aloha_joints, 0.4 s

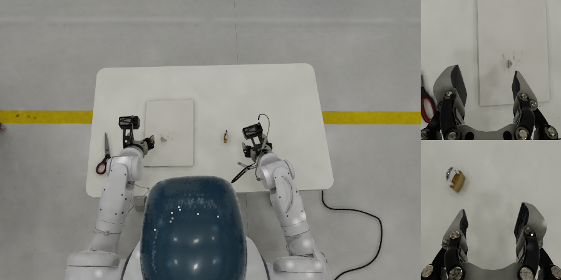R joints -83 -67 75 -105 -68 -1 53, 497 -192 95, 72 23 -65, 34 -94 4, 72. L joints 84 -77 -81 -111 74 16 -63, 490 227 124, 72 -4 -70, 3 -100 9, 72. Camera 29 -18 1306, 36 -1 -93, 2 -100 2
[1.471, -1.337, -1.410, -1.940, 1.290, 0.281, -1.108, 0.57, -1.450, -1.166, 1.318, -1.840, -1.187, -0.017, 0.929, 0.57]

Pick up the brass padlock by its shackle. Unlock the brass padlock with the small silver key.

[1.422, -1.362, -1.387, -1.902, 1.301, 0.321, -1.195, 0.50, -1.394, -1.192, 1.286, -1.800, -1.168, -0.021, 1.009, 0.50]
